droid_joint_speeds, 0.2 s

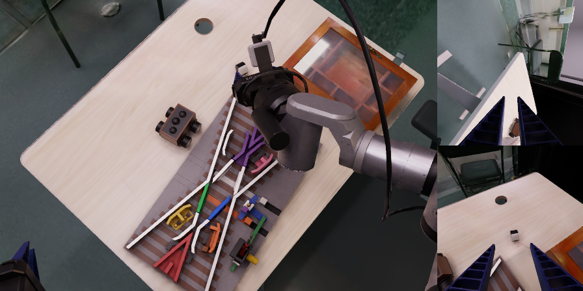R joints -39 -58 47 -88 -10 43 -17, 569 -356 123, 81 -14 -57, -17 -99 0, 56. L joints -26 66 -59 -117 -15 44 -89, 442 210 115, 81 -14 -57, 56 -9 82, 20. Camera 169 -56 1024, 29 -16 -94, -48 -88 0

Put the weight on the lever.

[0.13, 0.37, -0.10, 0.45, 0.62, -0.24, 0.26, 0.45, 0.00, 0.00, 0.00, 0.00, 0.00, 0.00, 0.00, 0.79]
